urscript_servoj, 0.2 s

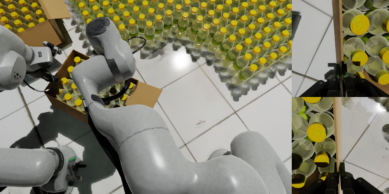R joints -62 -43 103 -110 42 112 -37, 371 66 179, 0 -9 -100, 89 -45 4, 8. L joints -1 -28 3 -161 0 132 29, 340 387 178, -3 -1 -100, -45 -90 3, 9. Camera 57 -47 925, 28 3 -96, 2 -100 -3
servoj([-1.0906, -0.7586, 1.7983, -1.9238, 0.7266, 1.9484, -0.6466]) # right
rq_move(233) # right
servoj([-0.0250, -0.4916, 0.0456, -2.8160, 0.0079, 2.2990, 0.5069]) # left
rq_move(230) # left

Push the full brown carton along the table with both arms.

servoj([-1.1378, -0.7718, 1.8356, -1.8298, 0.7595, 1.9146, -0.6156]) # right
rq_move(255) # right
servoj([0.0172, -0.4817, 0.0919, -2.7829, 0.0465, 2.2922, 0.5651]) # left
rq_move(255) # left
